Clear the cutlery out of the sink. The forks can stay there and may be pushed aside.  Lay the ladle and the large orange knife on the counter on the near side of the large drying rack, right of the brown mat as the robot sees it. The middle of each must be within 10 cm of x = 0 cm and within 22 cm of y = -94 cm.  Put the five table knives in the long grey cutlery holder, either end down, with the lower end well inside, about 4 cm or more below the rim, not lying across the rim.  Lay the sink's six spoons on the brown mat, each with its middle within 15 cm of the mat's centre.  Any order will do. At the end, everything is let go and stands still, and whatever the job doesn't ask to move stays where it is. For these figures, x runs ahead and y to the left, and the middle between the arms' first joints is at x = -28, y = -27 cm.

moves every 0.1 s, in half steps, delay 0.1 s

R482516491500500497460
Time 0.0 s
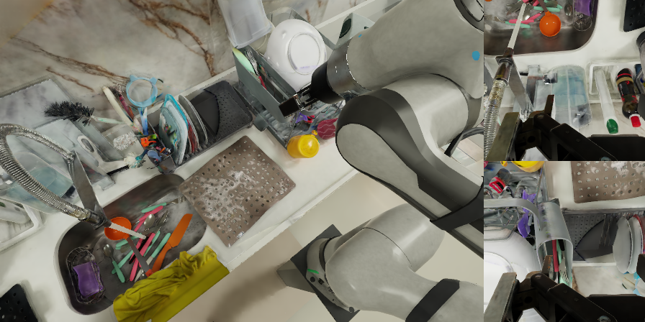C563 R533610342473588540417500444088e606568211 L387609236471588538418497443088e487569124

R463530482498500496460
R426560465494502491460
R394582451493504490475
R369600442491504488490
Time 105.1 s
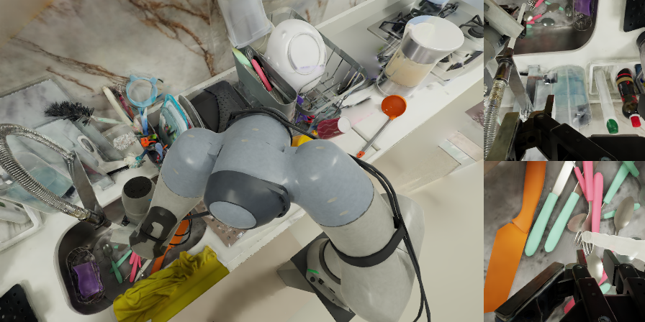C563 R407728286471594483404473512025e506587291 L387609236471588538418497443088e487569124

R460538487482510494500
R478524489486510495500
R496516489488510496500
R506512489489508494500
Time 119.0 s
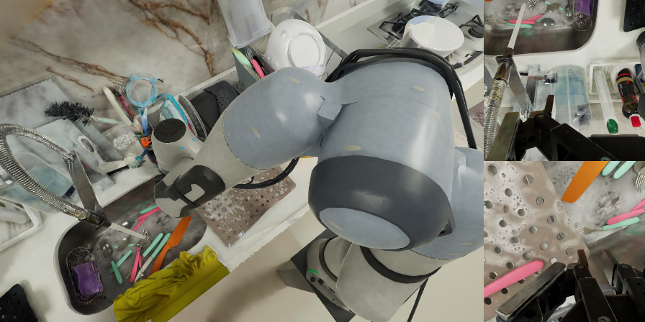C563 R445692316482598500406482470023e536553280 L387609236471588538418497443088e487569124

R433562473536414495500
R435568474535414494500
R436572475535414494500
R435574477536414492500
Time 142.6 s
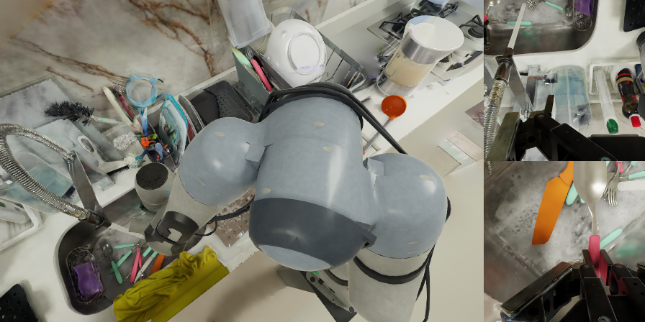C563 R433704299477597500403477506014e523560277 L387609236471588538418497443088e487569124

R671400555488538489490
R682422564482556491490
R687436570478570493490
R689450571476578492490
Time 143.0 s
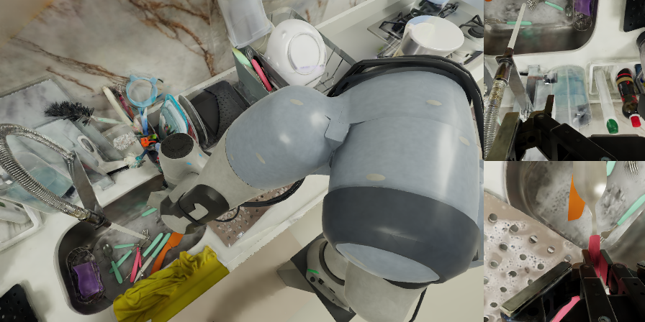C563 R455692310483598497406484529014e540550275 L387609236471588538418497443088e487569124

R687460570473584492490
R667472560476578492490
R647484550478572493490
R605508526485552494490
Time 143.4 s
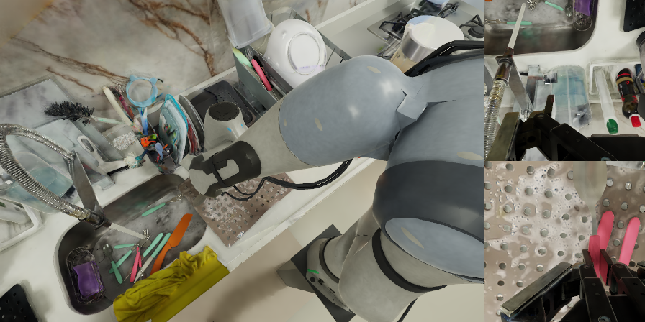C563 R482690325486599491426495567014e552546274 L387609236471588538418497443088e487569124

R570528507489536494490
R536536492494520498490
R515538486497510498490
R506538492
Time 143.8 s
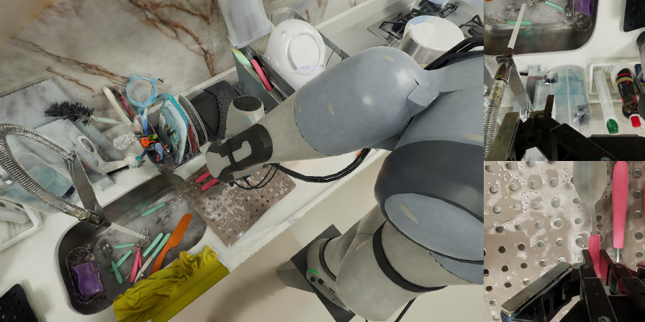C563 R493694328486598488441502580014e554546276 L387609236471588538418497443088e487569124

R502536494
R496534495
R494530495
R492520497
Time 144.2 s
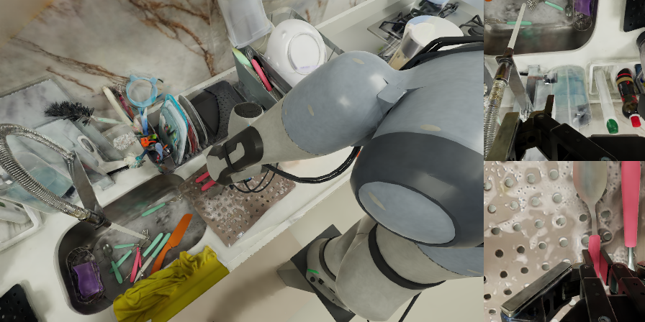C563 R494700328488598488443503582014e550547279 L387609236471588538418497443088e487569124

R491508498502494504490
R490500500502494504490
R490494500502494504490
R491494498502494504490
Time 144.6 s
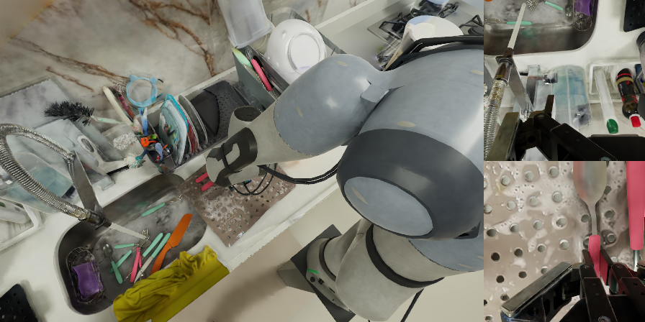C563 R494702327488598488444503583014e548548280 L387609236471588538418497443088e487569124

R493494500502494504490
R496494499
R498494499
R502496501
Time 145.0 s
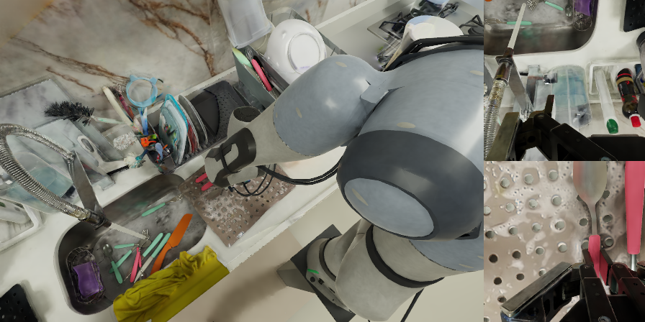C563 R493702327487598488442502581014e548548280 L387609236471588538418497443088e487569124

R503496500
R503496500
R501496498
R501496498
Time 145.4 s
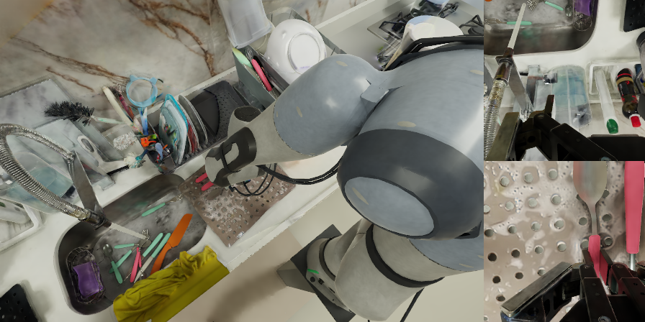C563 R493702328487598488441502581014e548548280 L387609236471588538418497443088e487569124

R500496497
R501496498
R501496498
R501496498
R501496498500502500514
R501496498500502500514
R501496498500500500514
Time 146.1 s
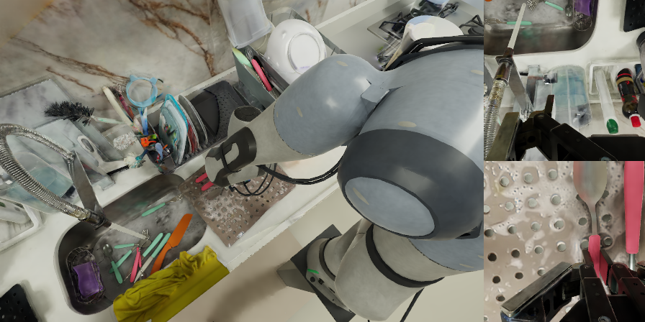C563 R493702328486598488441502581018e548548280 L387609236471588538418497443088e487569124

R502498497500500500505
R502500497
R504500495
R504502495
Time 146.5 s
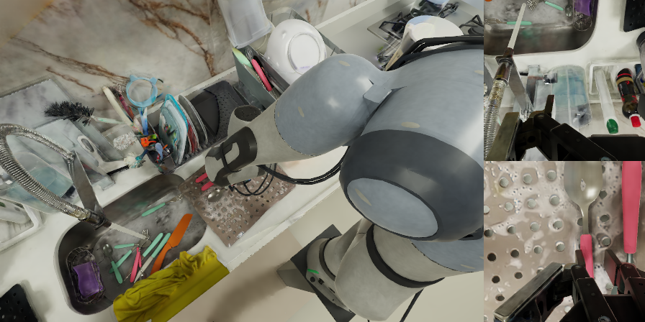C563 R493701328486598488441501581028e548548280 L387609236471588538418497443088e487569124

R502500497
hold
hold
hold
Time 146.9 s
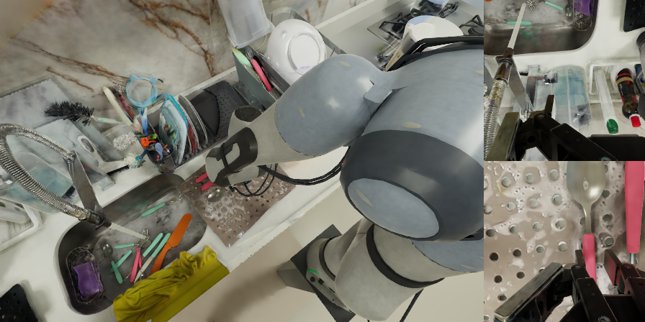C563 R493702327486598488441502581028e549548280 L387609236471588538418497443088e487569124

R502478501
R503458502
R503430502
R506410502
R480424483501486498500
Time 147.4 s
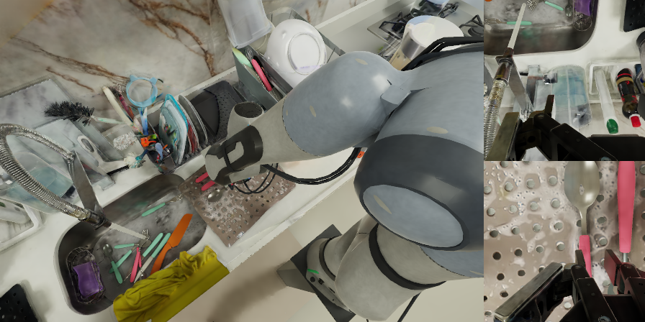C563 R492696328485598488441501581028e552546277 L387609236471588538418497443088e487569124

R455448466503474500500
R423486445504460501500
R397516431506450499500
R387534431506446499500
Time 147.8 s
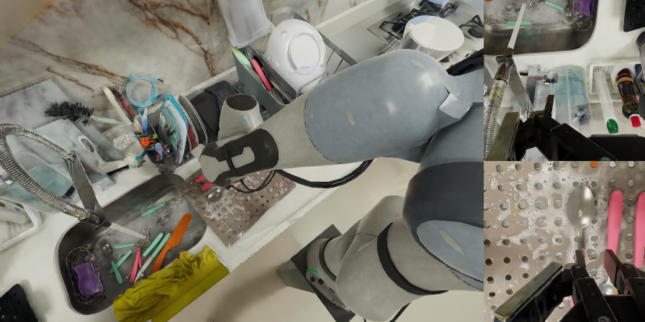C563 R486687322484598487432498573028e557544271 L387609236471588538418497443088e487569124

R385542444506448502500
R390550457505452504500
R394556465503456502500
R395558467502458504500
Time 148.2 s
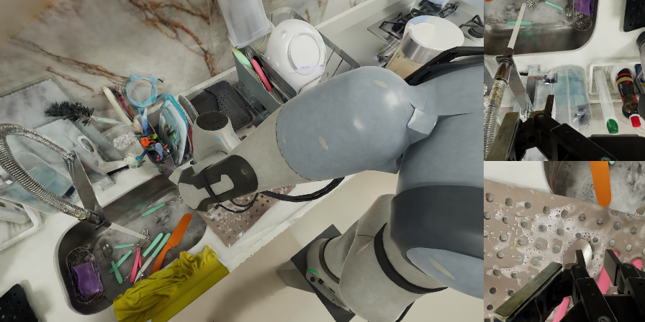C563 R471688310485598486416495554028e551545271 L387609236471588538418497443088e487569124

R392558464501458506500
R393560460500458507500
R392560457498460509500
R391564456499460512500
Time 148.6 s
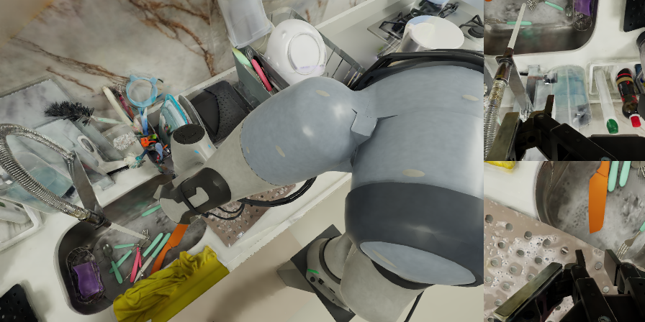C563 R459693303485598484407492535028e542549275 L387609236471588538418497443088e487569124

R392566454499462512500
R392570454498460513500
R392574451496460515500
R381584446496456519500
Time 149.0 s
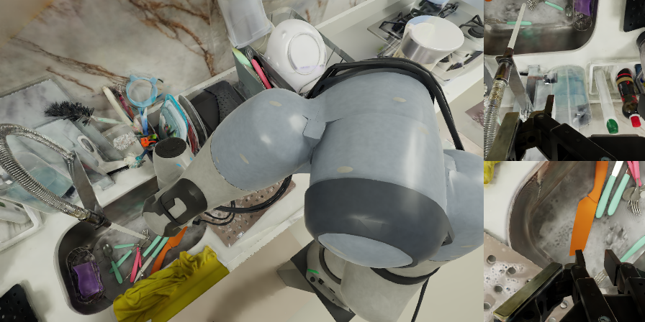C563 R446698295483597481402486516028e533554278 L387609236471588538418497443088e487569124

R373594440495454524500
R371600439492454527500
R373604440491456528500
R380600447491460528500
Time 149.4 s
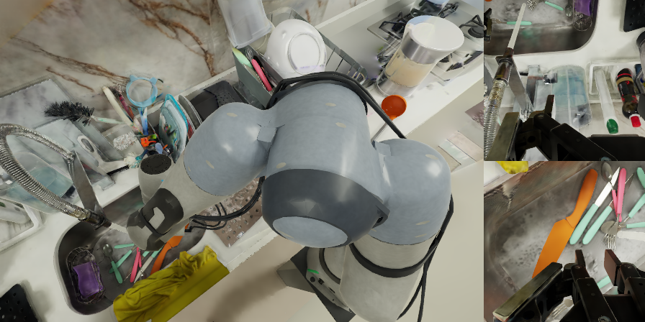C563 R431706285477594476404475492028e523563283 L387609236471588538418497443088e487569124

R386596452492464527500
R393590453494468528500
R398586453496470529500
R402584451496472529500
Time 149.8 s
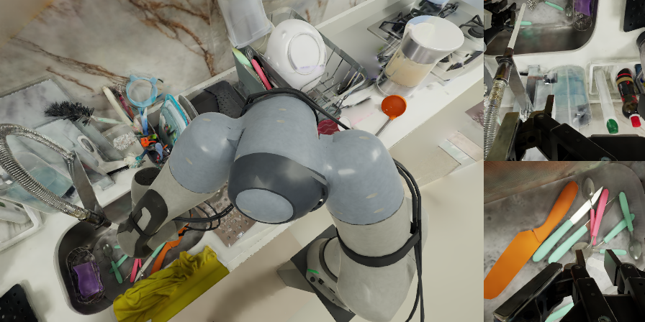C563 R416715277470590469411462474028e514575291 L387609236471588538418497443088e487569124

R404586451496474529500
R406588452497474530500
R406590452498476529500
R411588456498480526500
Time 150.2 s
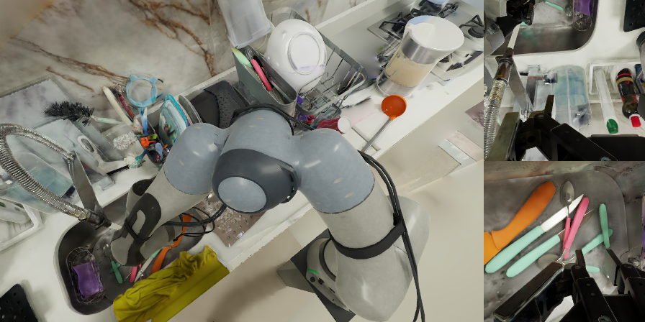C563 R404722269462585464422450462028e508588295 L387609236471588538418497443088e487569124

R414586458498484523500
R422582461496486519500
R429580465496488515500
R437576468497492510500
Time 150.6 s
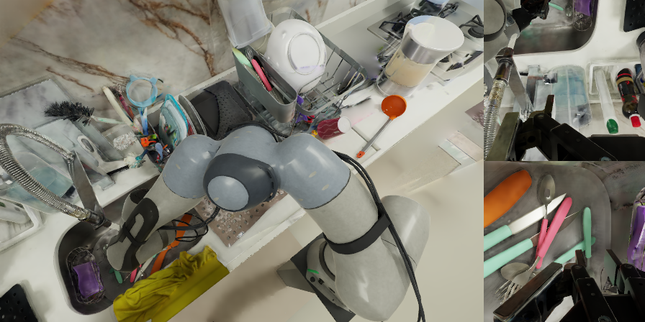C563 R393729262457581459432441456028e503602298 L387609236471588538418497443088e487569124

R444574468498492506500
R462564474498494503500
R478556483
R492550491
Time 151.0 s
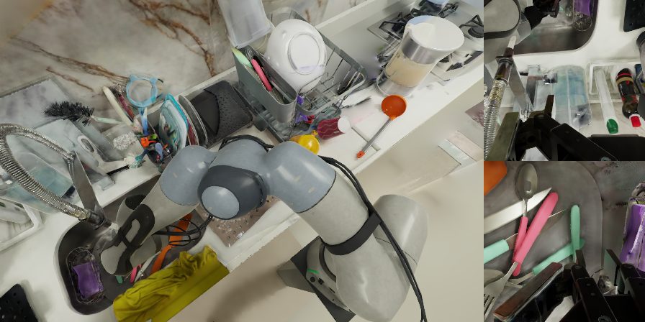C563 R386732259454578457435438456028e500610296 L387609236471588538418497443088e487569124

R501548496
R505546496
R505544496
R505536496
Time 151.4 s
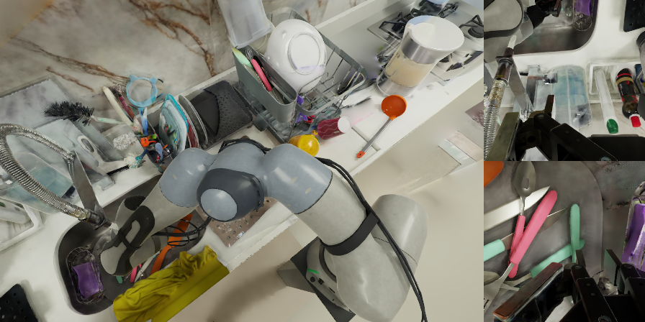C563 R385735258455578457436438455028e499613295 L387609236471588538418497443088e487569124

R502524497
R500508497
R498496499
R498490499
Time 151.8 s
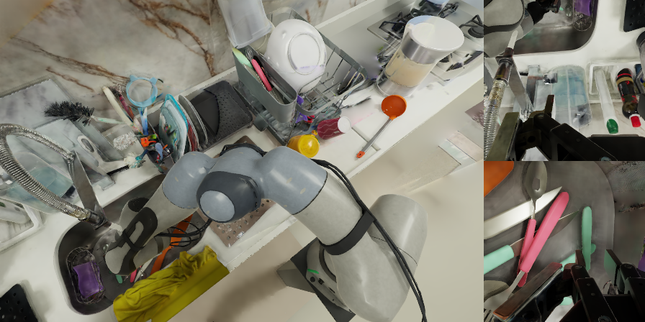C563 R385740258455578456436438455028e499617295 L387609236471588538418497443088e487569124

R503492500
R504494501
R506494502
R506494502
R506494502
R507496500
R507496500
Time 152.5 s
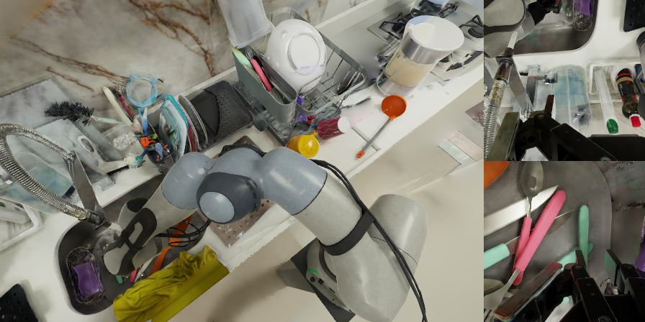C563 R384739258455578457436438455028e498617295 L387609236471588538418497443088e487569124

R508498499
R508498499
R507500498
R506500499
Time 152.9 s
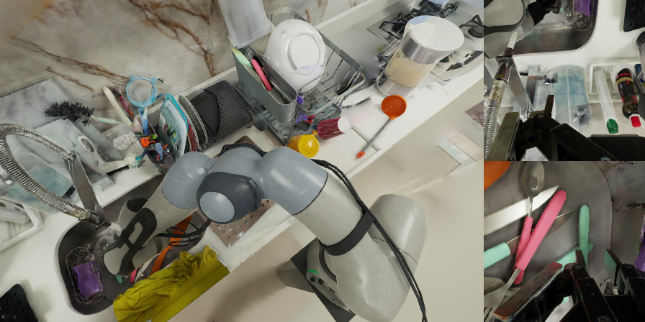C563 R385739258455578457436438454028e498616295 L387609236471588538418497443088e487569124

hold
hold
hold
hold
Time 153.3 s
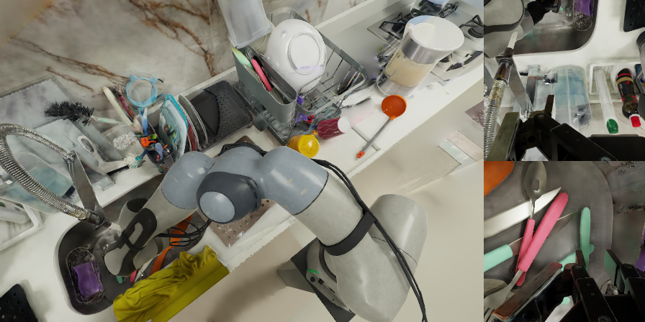C563 R386739258456578457436438454028e498616295 L387609236471588538418497443088e487569124

R489516492500500500494
R480534480500498500494
R469552472500498500494
R456566465
R453564470
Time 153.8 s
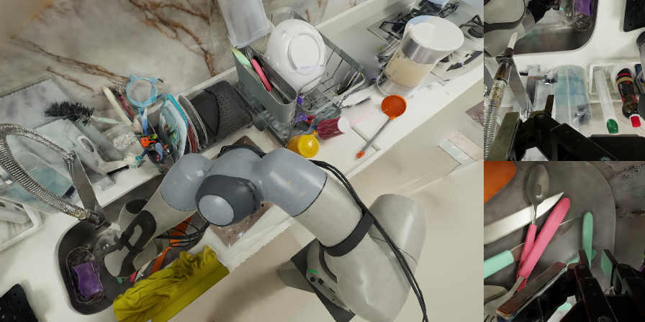C563 R386741256458579456436439453021e498617293 L387609236471588538418497443088e487569124

R457558478
R462550487
R468540493
R469536494
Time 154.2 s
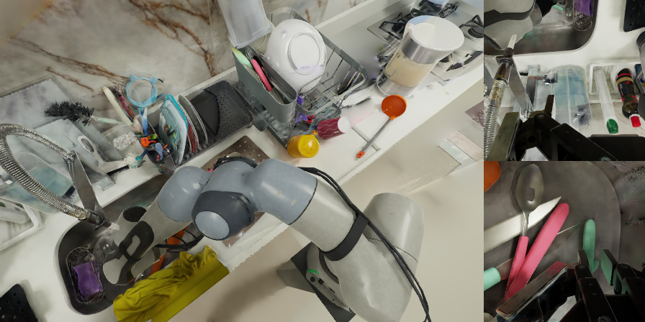C563 R383746252458579456436440453021e495623289 L387609236471588538418497443088e487569124

R472534494
R472536491
R473536490
R476534492
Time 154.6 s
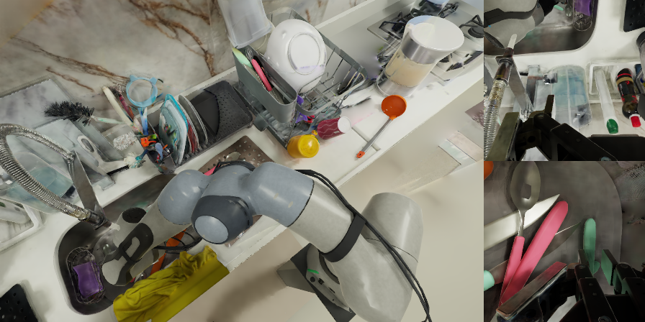C563 R381748251458579456436439453021e495626287 L387609236471588538418497443088e487569124

R478530496
R481526498
R484524501
R484522501
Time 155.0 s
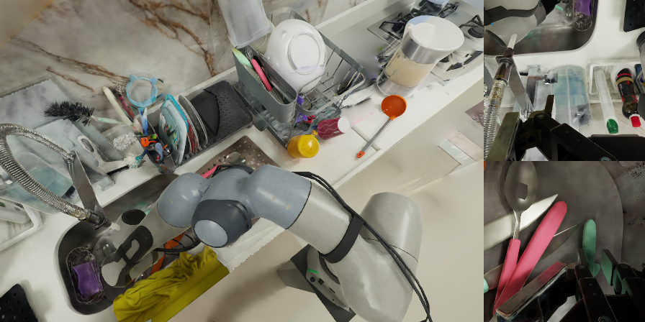C563 R380749250457579456436439453021e495627286 L387609236471588538418497443088e487569124

R486522499
R484520501
R485514504
R485504506
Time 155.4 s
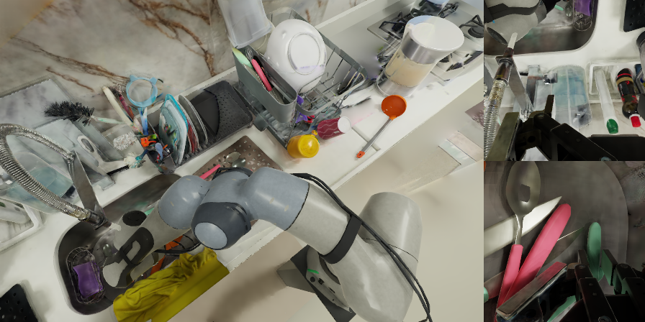C563 R380752249457579455436439453021e494629285 L387609236471588538418497443088e487569124

R500500500500500500500
hold
hold
hold
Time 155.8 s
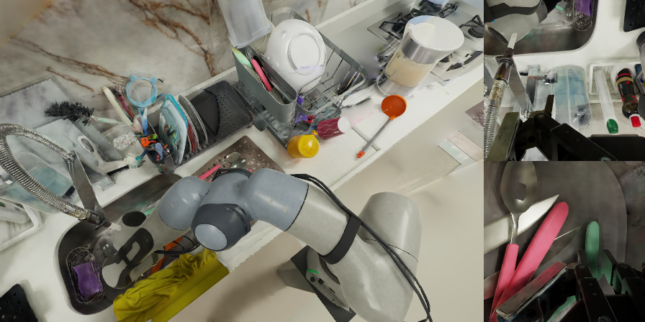C563 R379752249457579456436439454021e494630285 L387609236471588538418497443088e487569124

R503500500500500500479
R503500500500500500479
R503500500500500500481
R502498501500500500487
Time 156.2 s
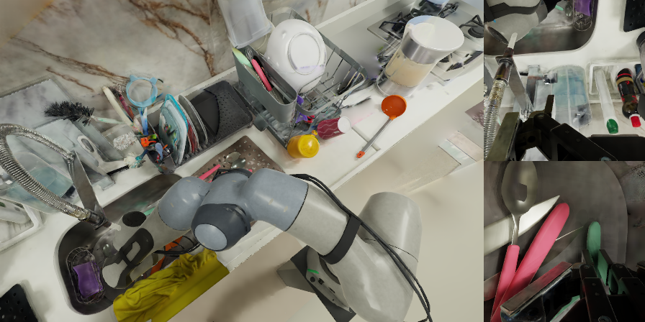C563 R379752249457579455436439454013e494630285 L387609236471588538418497443088e487569124

R502498501500500500487
R502498501500500500487
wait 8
R512484504
R521468508
R542448517495500496490
R559428524492498494490
R557418527492498497490
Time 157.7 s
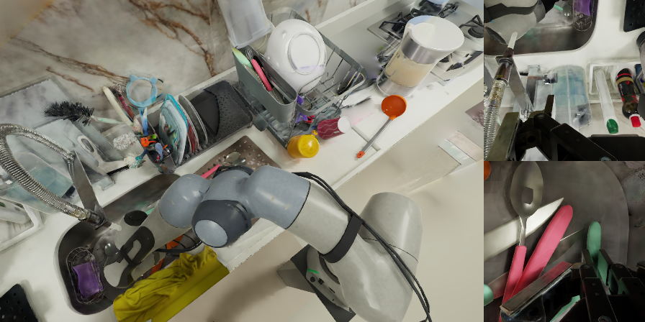C563 R382751250458579455435439454013e495628287 L387609236471588538418497443088e487569124

R551414526494496501490
R539434514498496503490
R528456503499494504490
R518474496500496503490
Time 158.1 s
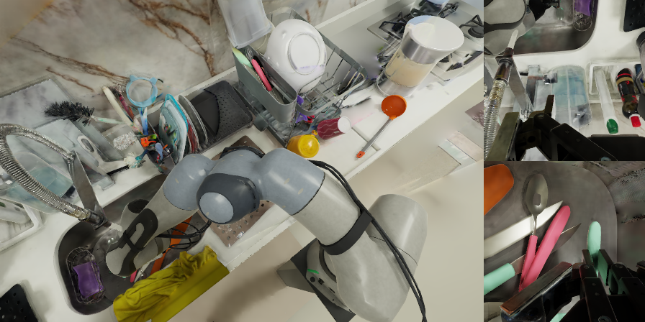C563 R387742255458578452434438457013e498619295 L387609236471588538418497443088e487569124

R508484493
R502486497
R498484499502496504490
R497484500
